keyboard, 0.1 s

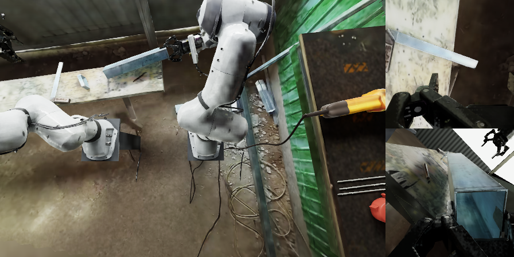R -166 889 531, -96 4 -28, -23 -71 67, 52. L -809 761 454, -1 100 0, -27 0 96, 88. Camera 946, 0 99 12, 100 0 0

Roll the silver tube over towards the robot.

R> f1 w1 i4 j1 x40
